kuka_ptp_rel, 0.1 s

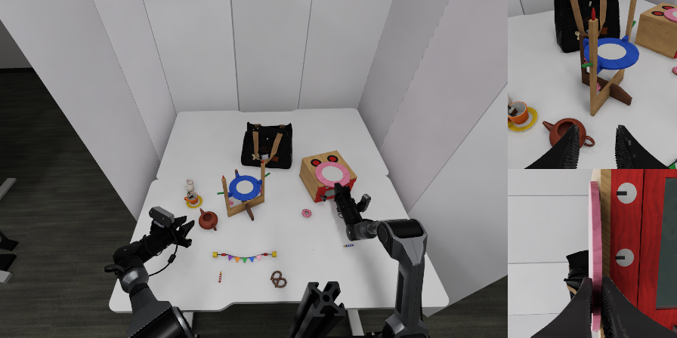R joints 2 125 -56 0 -62 89, 538 -257 135, 100 9 -4, -4 0 -100, 6. L joints 39 65 -38 -75 63 107, 303 305 255, 77 -46 -44, -51 -86 -1, 26. Camera -129 78 961, 68 1 -73, 0 -100 -2

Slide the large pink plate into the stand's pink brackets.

R: PTP_REL {A1 0.09, A2 0.10, A3 -0.05, A4 0.31, A5 -0.20, A6 -0.16}
R: GRIP(0.0)
L: GRIP(26.9)
